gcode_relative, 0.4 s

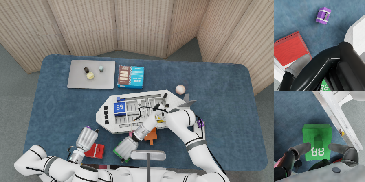R 152 96 110, -6 4 -100, -80 60 7, 34, tips 3 96 124, -7 127 147, -14 80 85, -30 80 74, -46 82 67. L 225 286 133, 23 -13 -97, 85 -47 26, 34, tips 8 94 125, 27 124 145, 22 86 74, 40 82 70, 57 84 61. Camera -16 50 1337, 40 0 -92, 3 -100 1

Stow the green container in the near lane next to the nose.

T1 G91 G1 X0.4 Y0.4 Z-10.7 A0.1 B-0.1 C-0.1 S40.2
T2 G91 G1 X0.0 Y0.0 Z0.0 A0.0 B0.0 C0.0 S39.4
